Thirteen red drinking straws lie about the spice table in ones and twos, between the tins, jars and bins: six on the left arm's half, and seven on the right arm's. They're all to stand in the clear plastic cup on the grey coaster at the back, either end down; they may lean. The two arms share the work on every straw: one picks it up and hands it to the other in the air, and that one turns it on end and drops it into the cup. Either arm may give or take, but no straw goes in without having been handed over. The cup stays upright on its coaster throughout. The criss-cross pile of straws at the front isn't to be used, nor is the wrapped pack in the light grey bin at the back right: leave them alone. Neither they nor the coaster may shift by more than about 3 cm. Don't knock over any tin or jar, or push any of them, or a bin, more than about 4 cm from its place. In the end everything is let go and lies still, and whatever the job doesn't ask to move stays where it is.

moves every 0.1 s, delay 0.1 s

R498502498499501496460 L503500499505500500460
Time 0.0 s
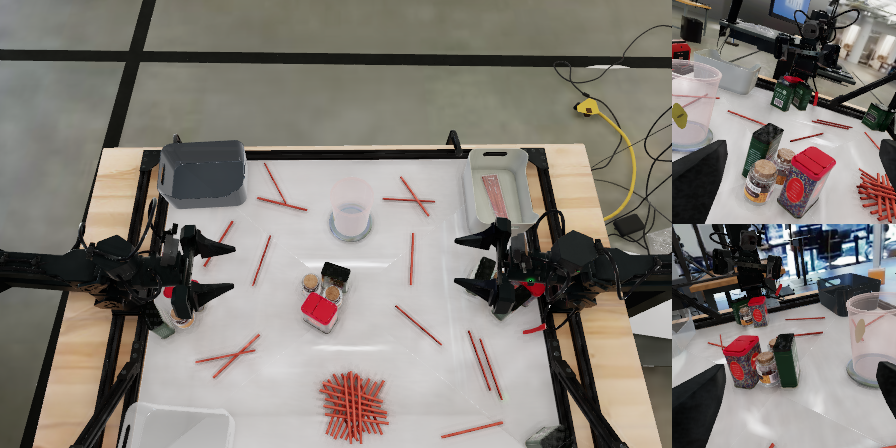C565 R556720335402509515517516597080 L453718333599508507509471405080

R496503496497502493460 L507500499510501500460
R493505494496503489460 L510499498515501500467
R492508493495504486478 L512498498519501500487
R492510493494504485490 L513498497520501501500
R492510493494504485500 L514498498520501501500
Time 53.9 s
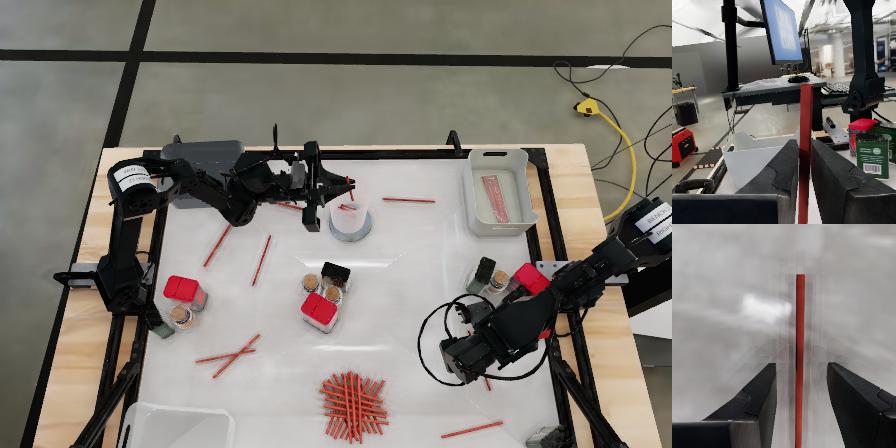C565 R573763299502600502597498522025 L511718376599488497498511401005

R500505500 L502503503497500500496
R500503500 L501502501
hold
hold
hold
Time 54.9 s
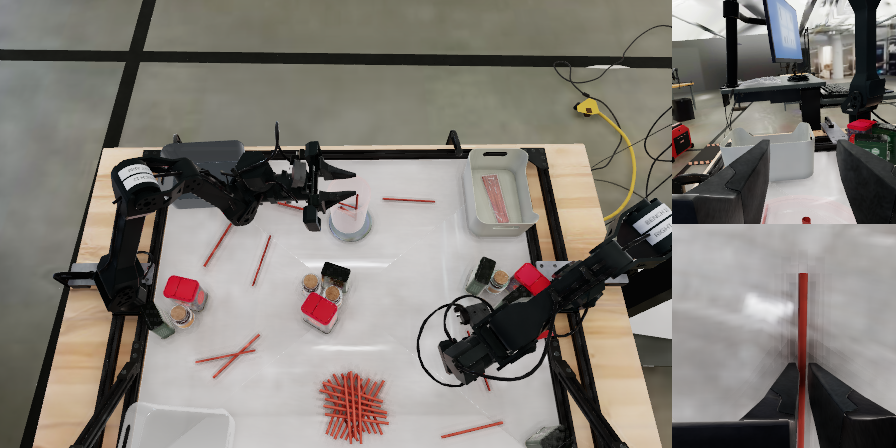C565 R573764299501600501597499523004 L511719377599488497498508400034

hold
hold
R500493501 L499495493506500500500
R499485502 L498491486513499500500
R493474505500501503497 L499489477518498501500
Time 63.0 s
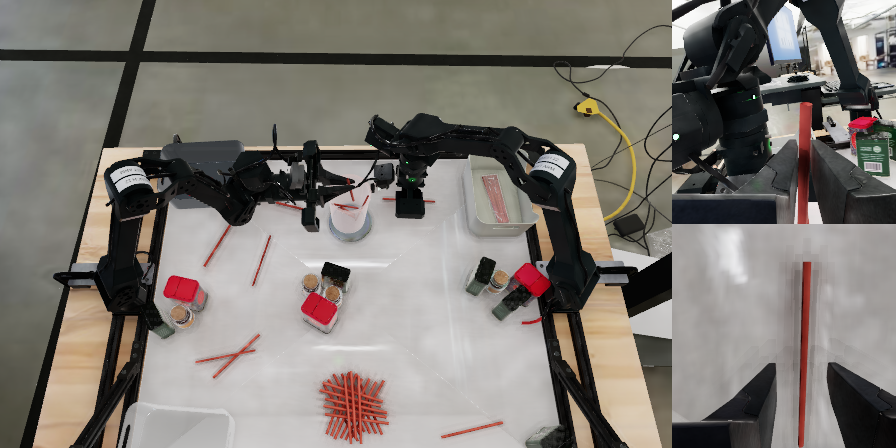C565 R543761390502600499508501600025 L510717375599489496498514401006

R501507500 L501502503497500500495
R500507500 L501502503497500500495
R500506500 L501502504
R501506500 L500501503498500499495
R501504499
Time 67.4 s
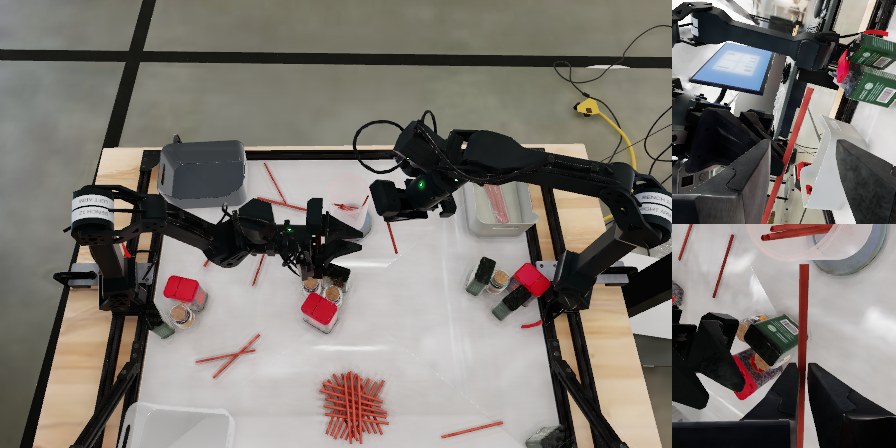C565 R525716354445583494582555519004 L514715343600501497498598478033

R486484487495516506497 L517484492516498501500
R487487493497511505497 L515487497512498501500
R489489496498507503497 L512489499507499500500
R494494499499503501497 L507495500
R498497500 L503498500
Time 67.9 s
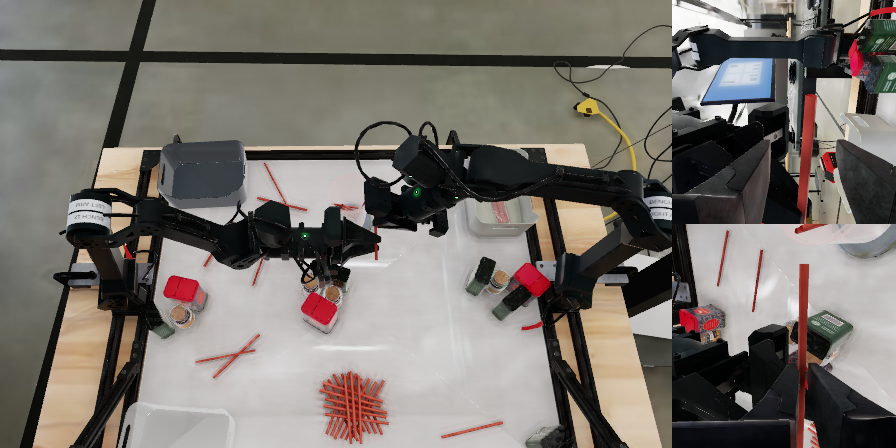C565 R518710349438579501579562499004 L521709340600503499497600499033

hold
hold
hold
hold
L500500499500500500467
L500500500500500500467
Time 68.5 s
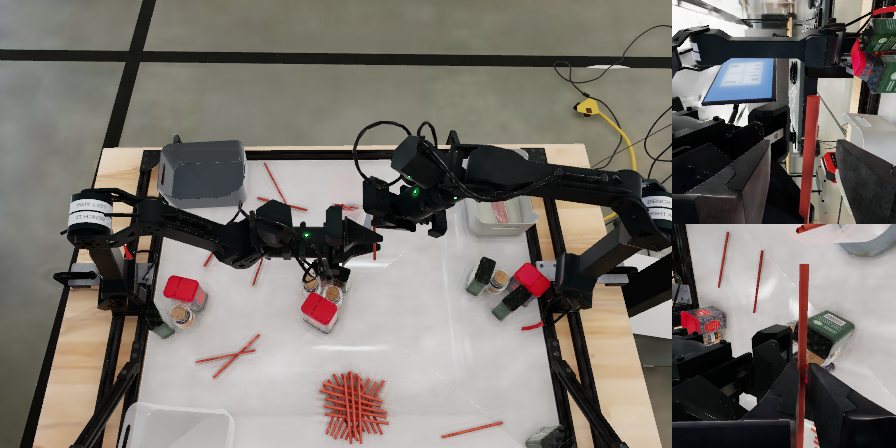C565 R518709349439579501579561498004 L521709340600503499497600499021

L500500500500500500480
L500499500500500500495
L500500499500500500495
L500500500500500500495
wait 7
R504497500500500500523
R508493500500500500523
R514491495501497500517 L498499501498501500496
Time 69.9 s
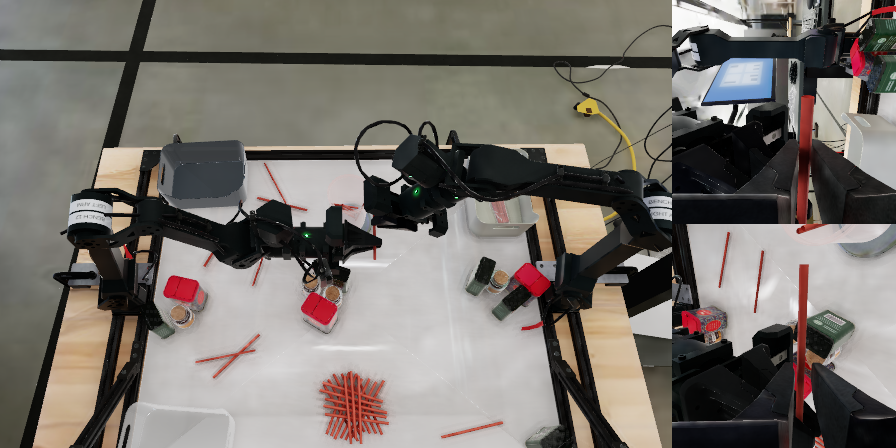C565 R519709349439579501579561498015 L521709340600503499497600500005

R518491491502493499500 L496500503495501500496
R523494485504489497500 L493499506491501500496
R525496479505487496500 L492499507489501499496
R525499475505486496500 L493499509489501499496
R523501474505486496500 L493500510489501499496
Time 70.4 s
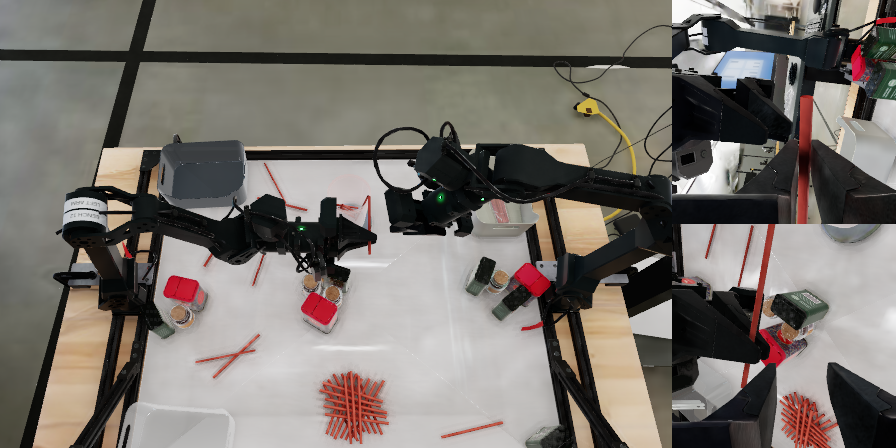C565 R529705342442581496580558514025 L518708343600502497497599487005

R521505473505486496500 L494500510488501499496
R520506473505486496500 L494501509488501500496
R518508472505486496500 L494500509489501500496
R518509472505486496500 L495501510489501499496
R517510472505486496500 L495501511489501499496
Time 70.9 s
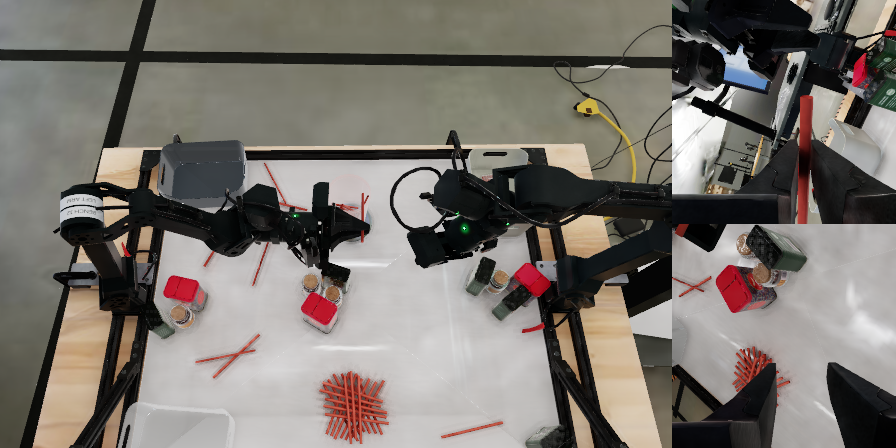C565 R540709327451586489577549541025 L515708348600500496498594465005

R516511472505486496500 L495501511488501499496
R515512472506486496500 L495502511488501499496
R515513471505486496500 L496502510488501499496
R514513472505486496500 L497502510489501500496
R514514472505486495500 L497503511489501500496
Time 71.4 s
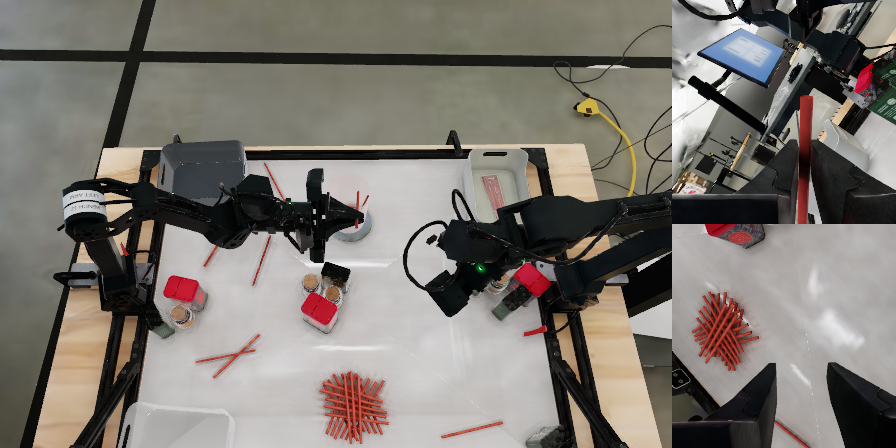C565 R547714314459590486568540561025 L513708353600498496499586449005

R513514472505486496500 L496503512489501500496
R513515471505486496500 L496502511488501499496
R512516472505486496500 L497502511488501499496
R511517472505486496500 L498504511489501499496
R511518473505486496500 L498503511489501499496
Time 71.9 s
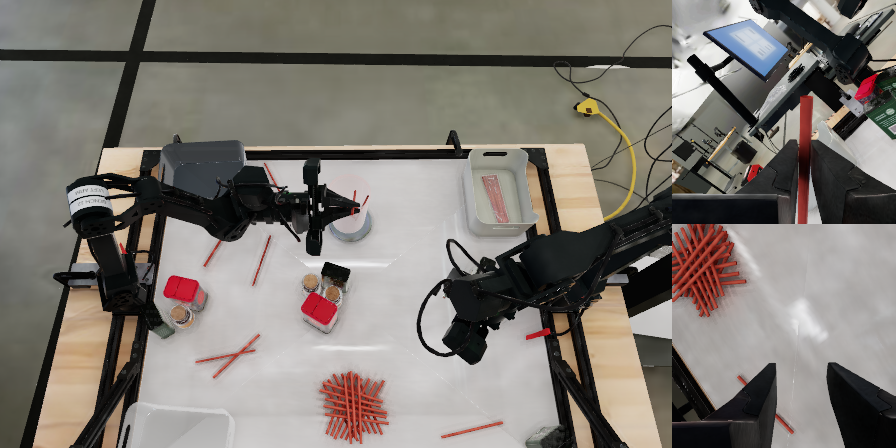C565 R554722299471595485552528581025 L512710359600496495500572431005

R511518473505486496500 L497502511489501499496
R510519473505486496500 L497502510488501499496
R510519473505486496500 L498503511488501499496
R510520473506486496500 L499504511488501500496
R509521474505486496500 L499503511489502500496
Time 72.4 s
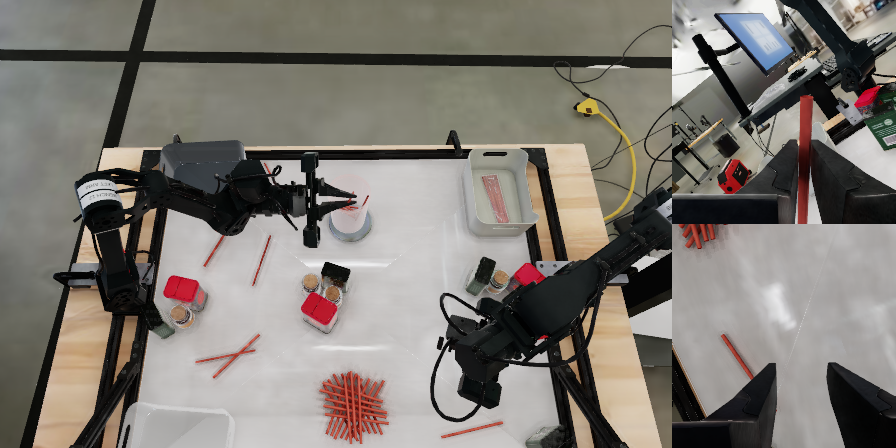C565 R559731287480597488534519592025 L511711364600493495500558419005

R507521474505486496500 L498503511489502499496
R507522475505486496500 L498504511489501499496
R507522475505486496500 L499504510489501499496
R507523476505486496500 L500504511488501499496
R506525477505486496500 L500504511488501499496
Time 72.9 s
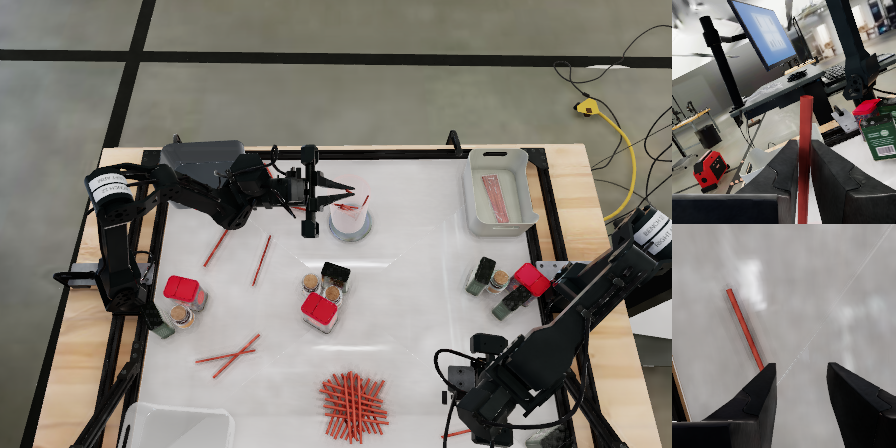C565 R563742275490599493511508599025 L510713370599491495499541409005

R506526477505486496500 L500505510489501499496
R506527480505486496500 L500506510489501499496
R504525484504487496500 L501505509490501499496
R503518490503491497500 L501503506493501500496
R501514493502494498500 L501504505494501500496
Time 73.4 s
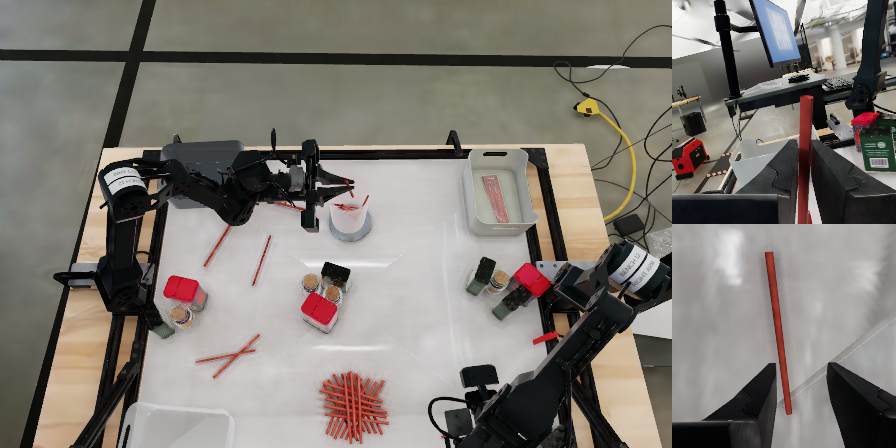C565 R566754266498600500488500599025 L510715375599489496499523403005

R500514494501495499500 L501503504494501499496
R501514495501495499500 L501504504494500499496
R501511496501496499500 L501503503495500500496
R501506498 L501502502
R500505498 L501501502
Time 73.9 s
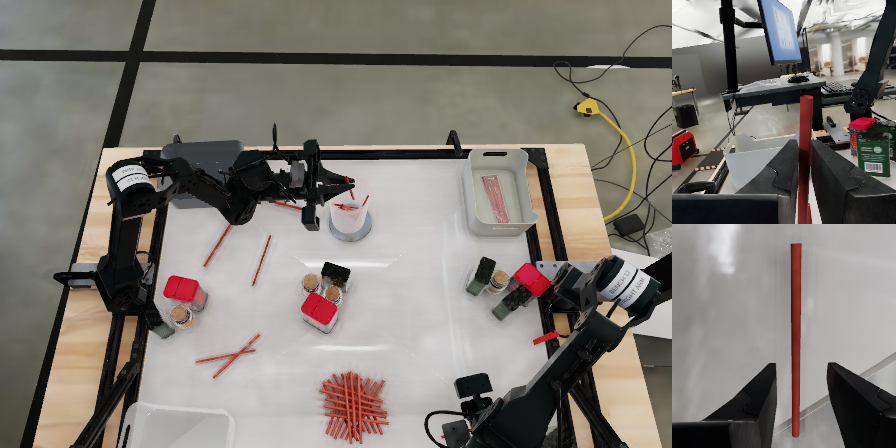C565 R566761264501600503480498598025 L510717376599488496498514401005

R500505498 L501503501498500500496
R501506499 L501502501
R501505499 L501501502497500500496
R500506500 L501501501
R500506499 L500501501498500499496
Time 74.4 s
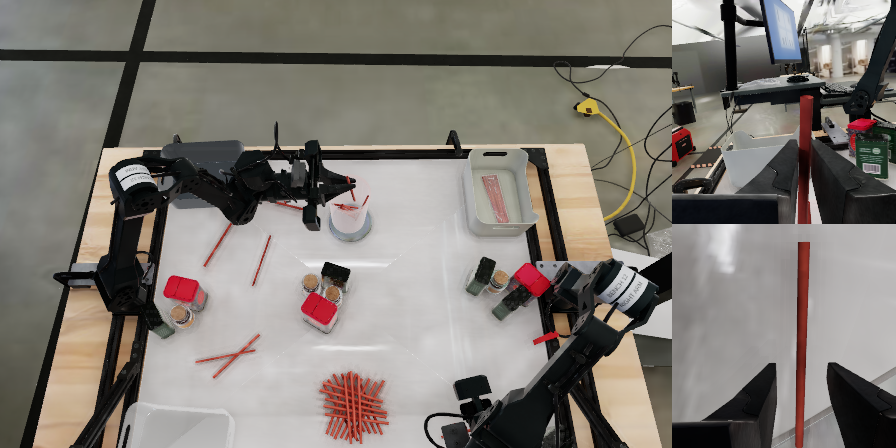C565 R566763263501600502480498598025 L511718377599488496497510401005

R500505499 L500502501
R500503500
hold
hold
hold
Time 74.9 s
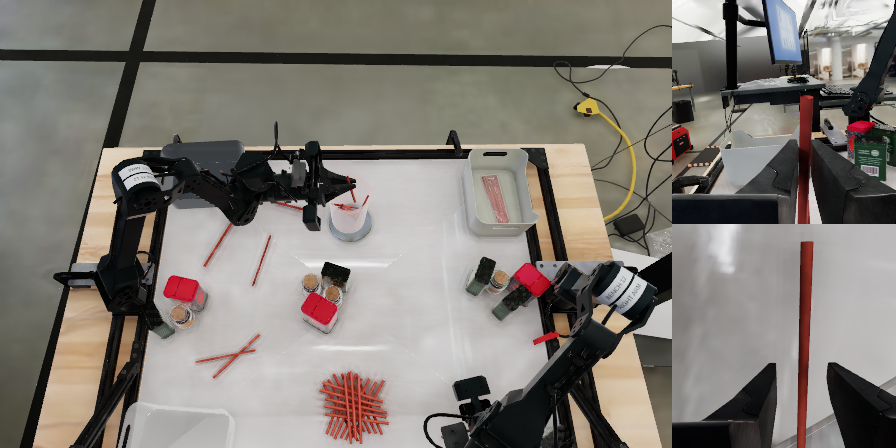C565 R566764263501600502480498598025 L511718377599488497498509400005

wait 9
R500500499500500500475 L500500500500500500530
R500500499500500500475 L500501500499500501530
R501500499500500500486 L500500500500500500523
hold
hold
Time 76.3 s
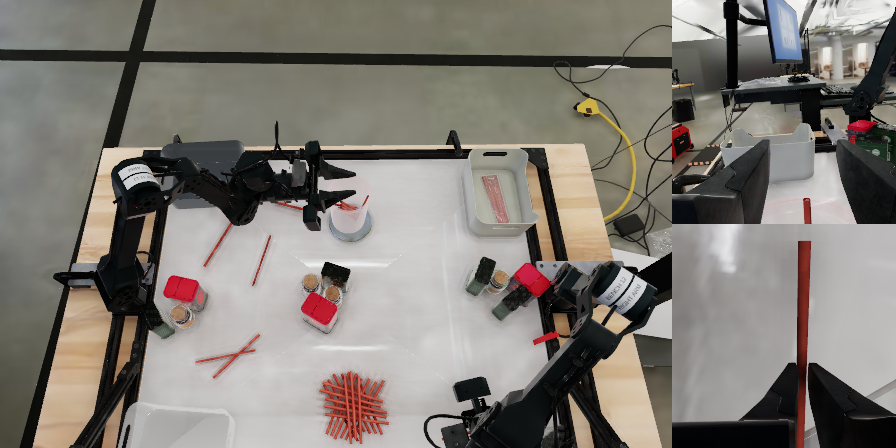C565 R566764263501600502480499598004 L511718377599488497498508400034

hold
hold
R499493502 L499497495503500501500
R498485502 L499493487507500501500
R496474506501497502497 L498491480512499501500
R493467510502493503497 L498491477514498501500
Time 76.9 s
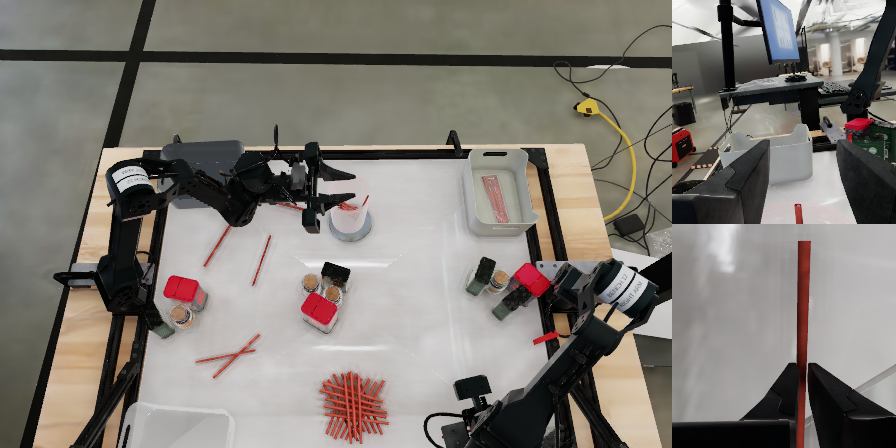C565 R566761264501600503480497598004 L511717374599489496497515401034

R494475508502494503497 L498494484510499500500
R492477511502493503497 L499496485509499500500
R489474515503491505497 L499496484510499501500
R488470517503489505497 L499496481511499501500
R488472519504489505497 L500497482511499500500
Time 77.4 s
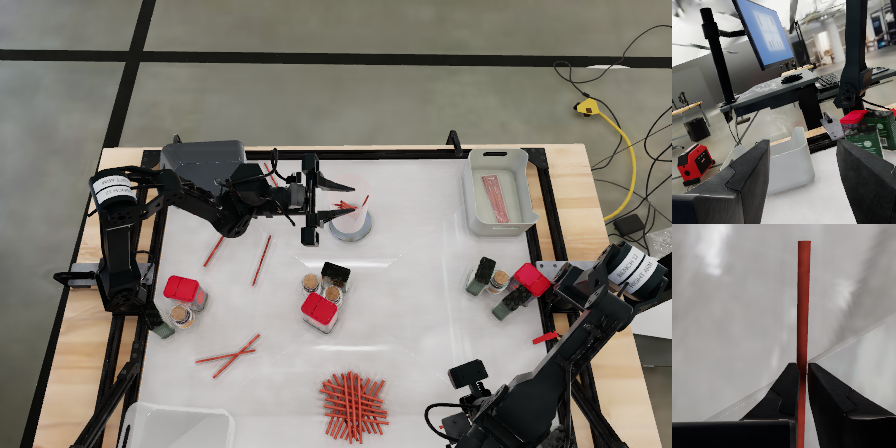C565 R561746271494599508465490593004 L510714363599491494498536407034

R486473521504489505497 L501498481511499500500
R486475522503490505497 L501498481511499501500
R486476522503489506497 L501498479512499501500
R485476524504488506497 L501499477513499501500
R488480519504490505497 L501499482510499500500
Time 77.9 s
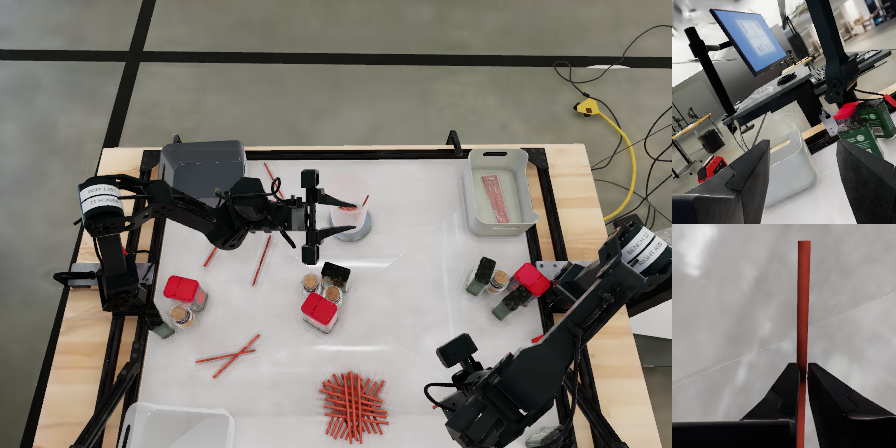C565 R556735281485598512451482585004 L510713354600493494498552415034

R488482519504489505497 L502500480511499500500
R486481523505486506497 L503502476513498501500
R484480526505484507497 L504502472516498501500
R485482526505484507497 L505503472517499501500
R484483525505484508497 L506502472517499501500
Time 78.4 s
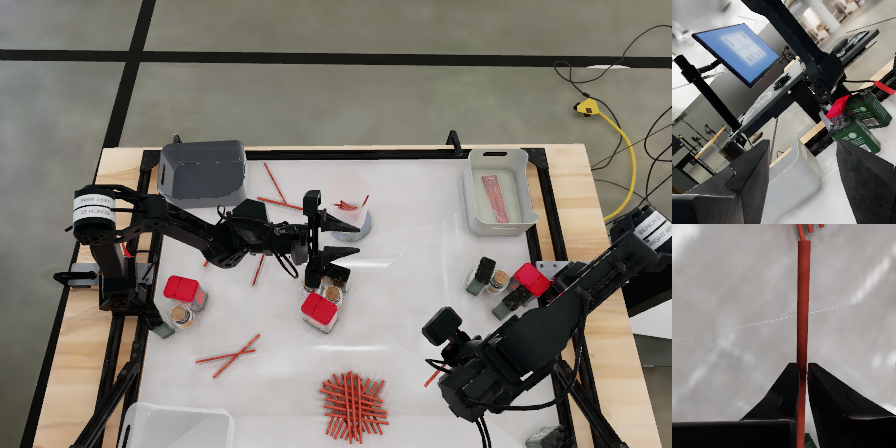C565 R548725293472595514433470568004 L512714341600496494499573431034

R484484526506484508497 L507502472516498501500
R483485526506484508497 L508503473516498501500
R483487527506484507497 L509502474516498501500
R483488527506484507497 L510503474517498501500
R483489527506484507497 L511504474517498501500
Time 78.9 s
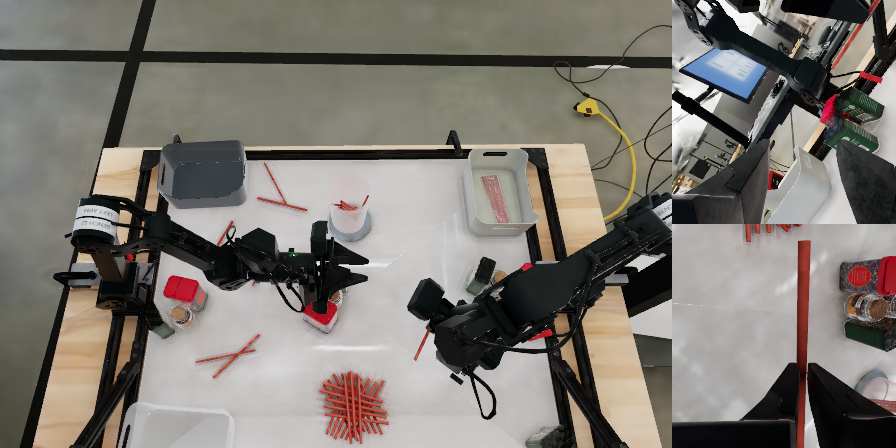C565 R541720305458590514423457546004 L515715328600499495498588453034

R484491526505484508497 L513503475516499501500
R485493525505484508497 L516501476516499501500
R486489523506484507497 L516493479516499501500
R487485520506484507497 L515487482516498501500
R486482515505484508497 L516484487516498501500
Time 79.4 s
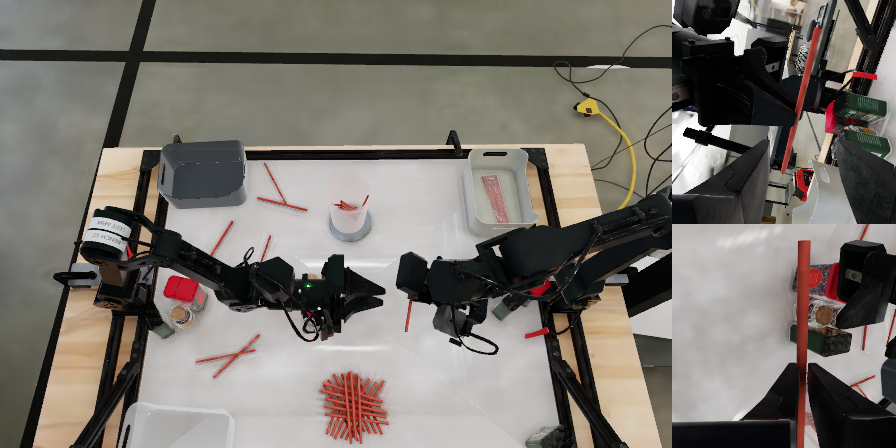C565 R533715318446583509419445520004 L522715316600502496497598480034

R486484512505485507497 L517485492517498500500
R488487508504489505497 L515487497512499500500
R489487503503493504497 L512490498507500501500
R494493501501497502497 L507494500
R497496500 L502498500
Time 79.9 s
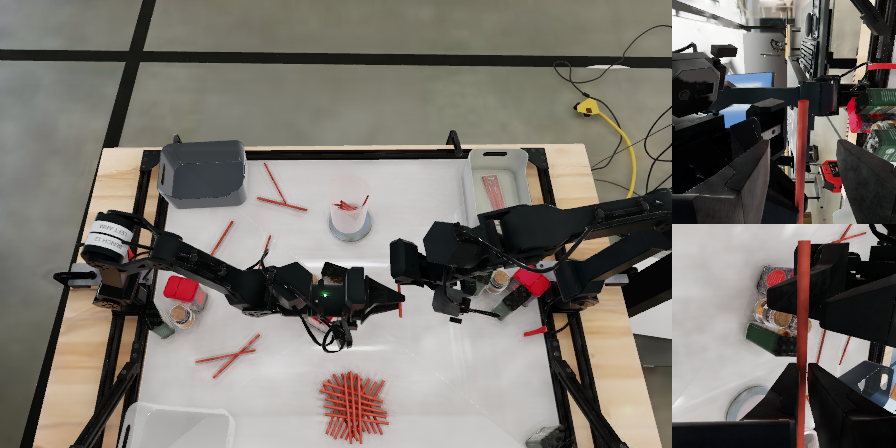C565 R527709322438578503422438501004 L529710313600504498496600500034

hold
hold
hold
hold
L500499500500500499466
L500500500500500500466
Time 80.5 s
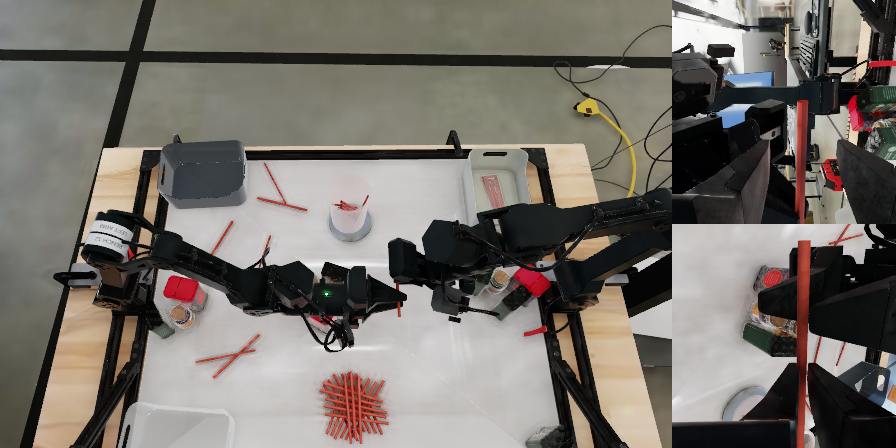C565 R527709322437578502422437501004 L529709313600504498496600501021

L500500500500500500479
L500502500500500500494
L500501500500500500495
L500501500500500500495
hold
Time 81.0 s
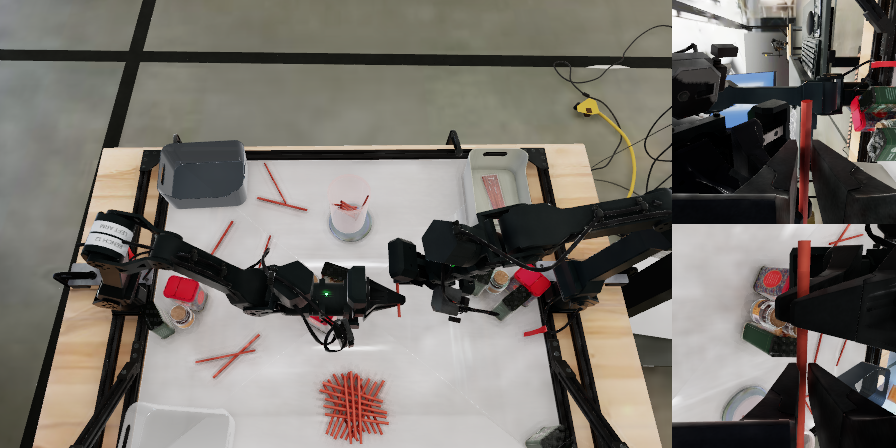C565 R527709322438578502422438501004 L529709313600503498497600501006

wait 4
R503498500500500500531
R504495500500500500531
R506491500500500502523 L499499502497500500495
R507489501500500505505 L498496505494500499495
R507489502500501508500 L493494513488501499495
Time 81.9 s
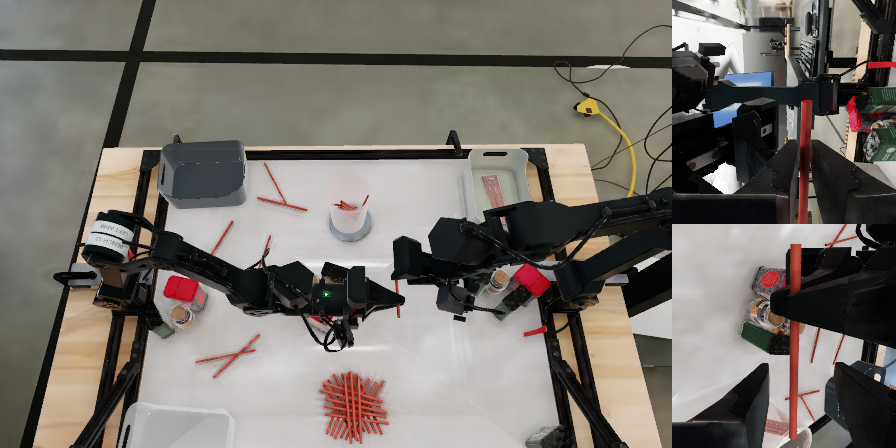C565 R528706322436577502423436500033 L529710314600504498496600498006

R506489503500501510500 L490493519483501498495
R500495503500500511500 L487494525481502498495
R495502503500500511500 L486492528481502498495
R493507502500500511500 L486495530481502499495
R494507503500500510500 L486496531481501499495
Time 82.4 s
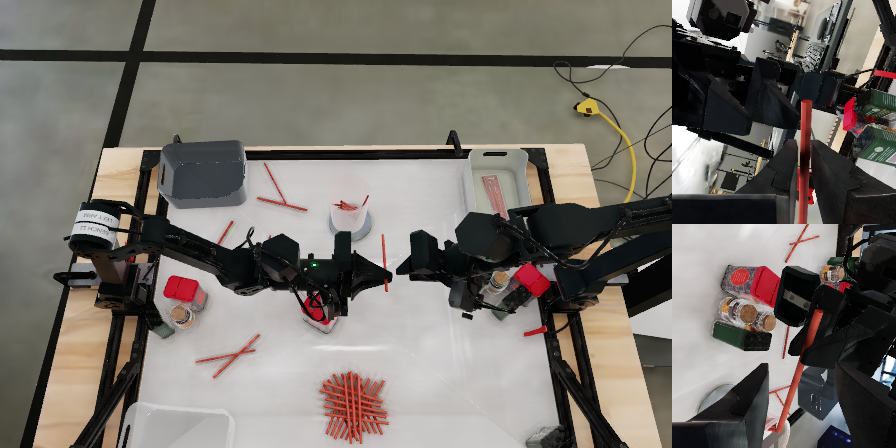C565 R529703323423564502436423500033 L524707325600501496497595469006

R494508502501500510500 L486497531481502498495
R494507501501500511500 L487497532481502498495
R494508501500500511500 L488499531481502498495
R494508502500500511500 L488499531482502498495
R495509502500501511500 L489501532481502498495
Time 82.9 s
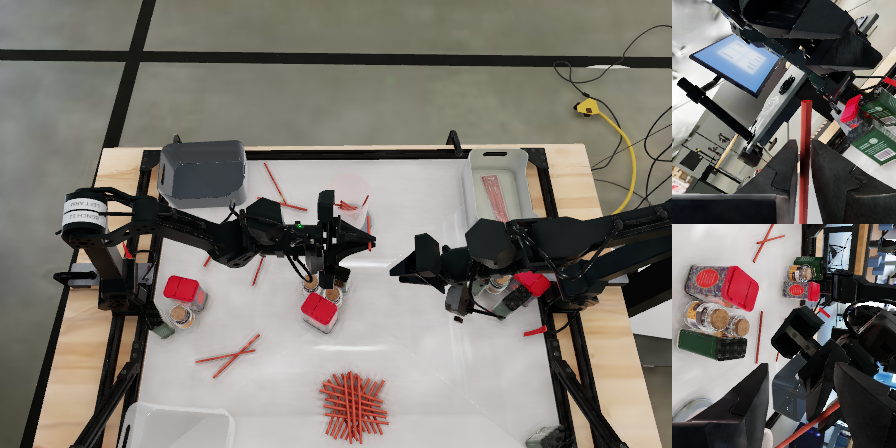C565 R525706324412548502452412500033 L518706341600498495499579439006

R495509502500501510500 L490503531481502498495
R495507501500500510500 L490504532481501498495
R495508501500500511500 L491506532481501499495
R495508501501500511500 L492507533481502499495
R495508501501500511500 L492508532481502498495
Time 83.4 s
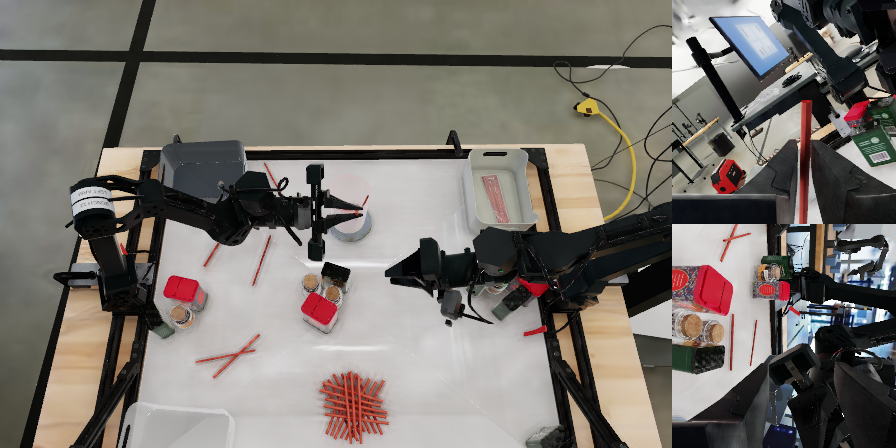C565 R523710324405530502470405500033 L513709357600494495499554416006

R495508501500500510500 L494509530482502498495
R497508501500500509500 L496508526484502498495
R497506501500500506500 L497506520489501499495
R498506501500500505500 L498505515490501499495
R498505501500500506500 L500506513490501499495
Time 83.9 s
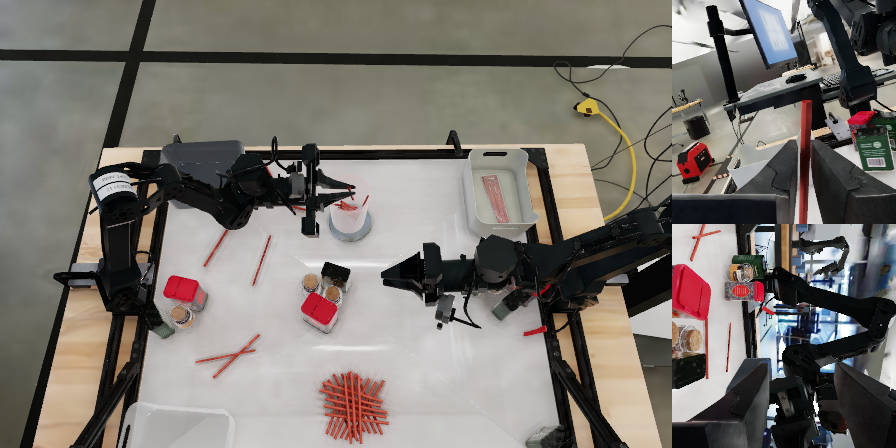C565 R521712325401515502485401500033 L510713371599490496499529404006

R498505501500500506500 L500507511490501499495
R498504501500500504500 L500504509493500499495
R500504501 L500501506496500499495
R500504500500500501500 L501502504496500499495
R500504500500500502500 L502502503496501499495
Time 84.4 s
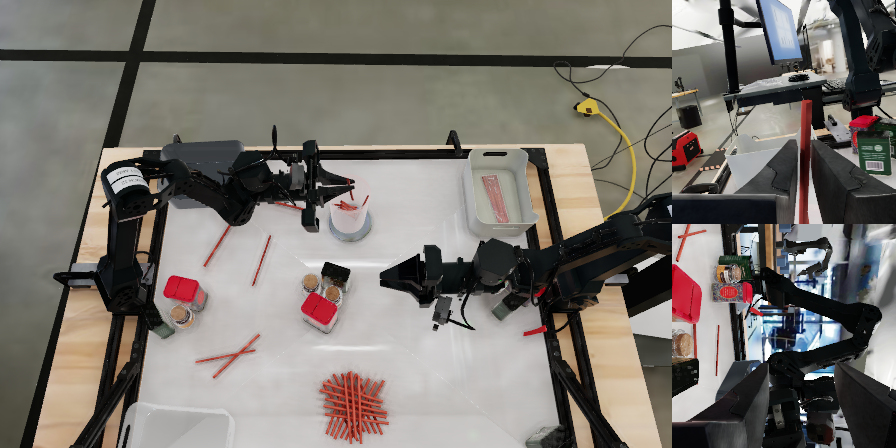C565 R520714325400507502493400500033 L510716375599489497498517401006

R500503500500501502500 L501502504496501499495
R500503501500501502500 L501501504497500499495
R499503500 L501503504497500499495
R499503500500500502500 L501503503497500500495
R500503501 L501501502
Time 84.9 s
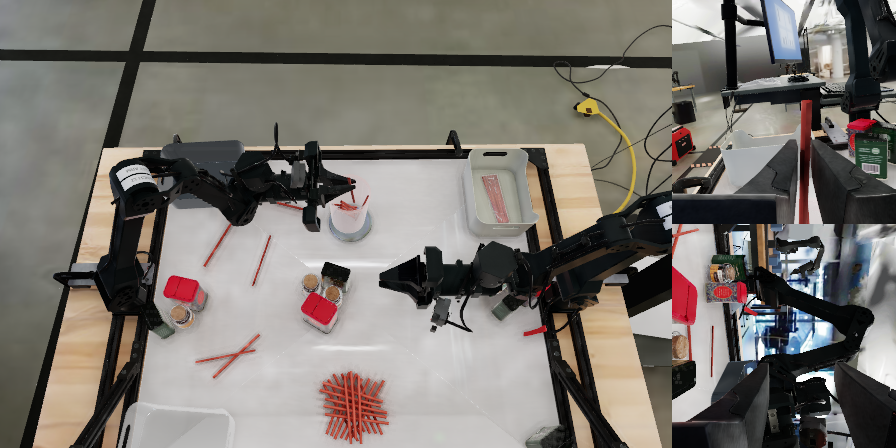C565 R519715325400503503497400500033 L511719376599488496498509400006

R500502501
R500502500
L500497501
L500498501
hold
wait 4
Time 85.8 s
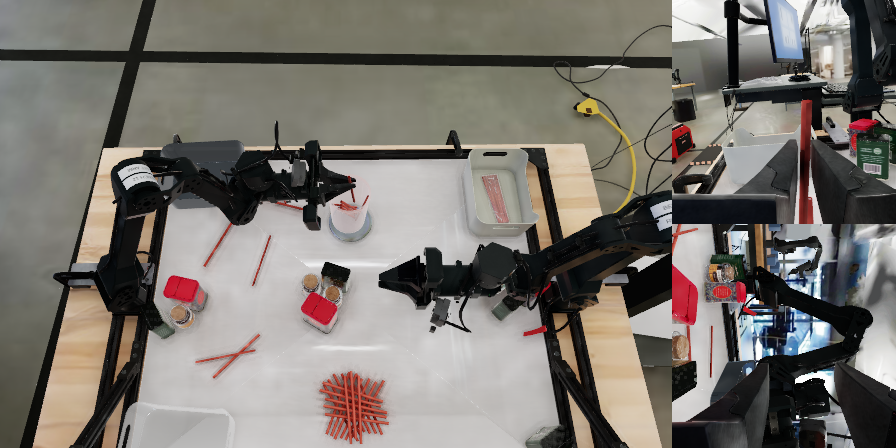C565 R519715325400502503498400500033 L511719377599488497498509400006

hold
hold
L501500499499500500521
L500500500499500499521
L500501500499500500517
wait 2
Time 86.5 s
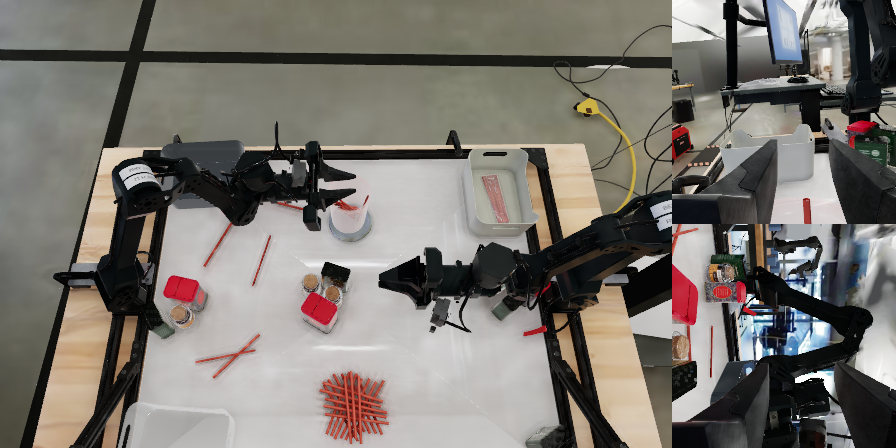C565 R519715325400502503498400500033 L511719377599488497498508400026

hold
hold
L495500498497497504500
L490501497494494507500
L485503494491492511500
L481506493489491513500
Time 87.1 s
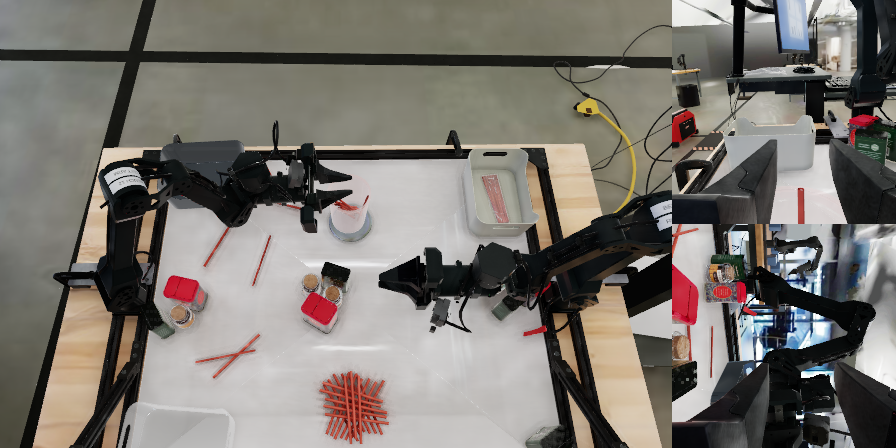C565 R519715325400503503497400500033 L507719376600497504504502400026

L480509493488490514500
L481511493488490515500
L482512493489490514500
L483513493489490514500
L483515493488489514500
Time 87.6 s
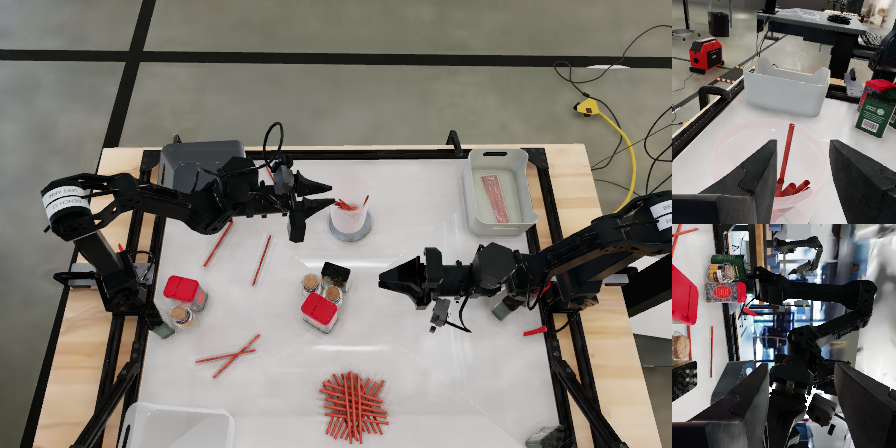C565 R519715325400503503497400500033 L498724372595524519523486404026

L483515494488489514500
L483516494488490514500
L484516494488490514500
L484515494489490514500
L484515494489490515500
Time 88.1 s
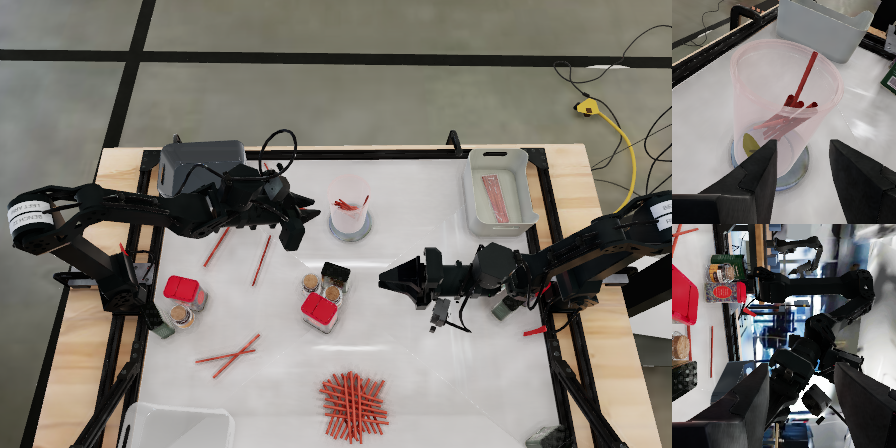C565 R519715325400503503497400500033 L489732369581551528545477414026

L484516494488489515500
L485515494488489514500
L484516494489490514500
L484515493489490514500
L484516493488489514500
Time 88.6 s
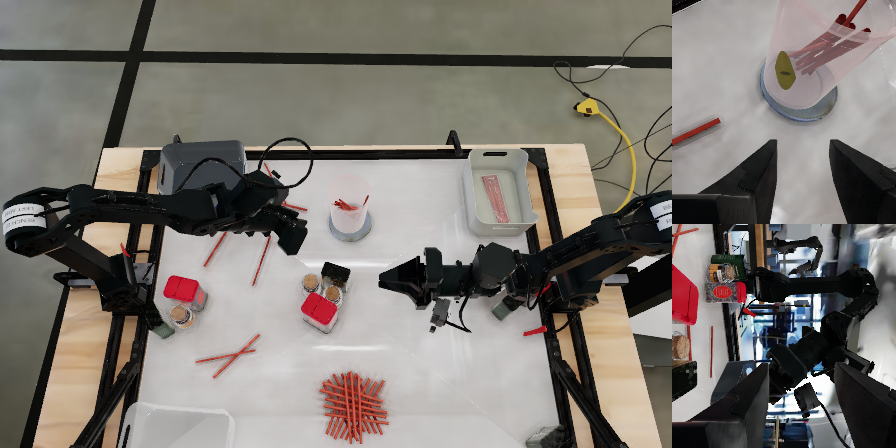C565 R519715325400503503497400500033 L481739366559575529565476428026

L484516493488489514500
L484515493488490514500
L484514493489490514500
L483514493489490514500
L482513492488490514500
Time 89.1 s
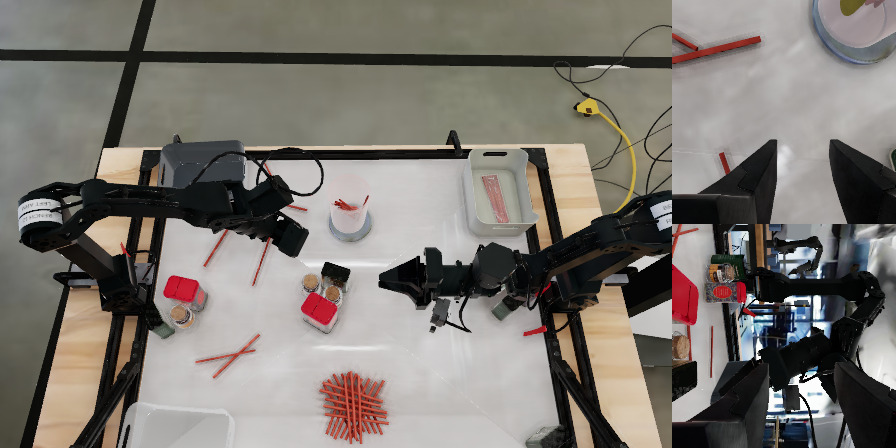C565 R519715325400503503497400500033 L472747363533592521583482446026

L482513492488490514500
L483511492489490513500
L488507495493493508500
L490504496494495507500
L490504496494495507500
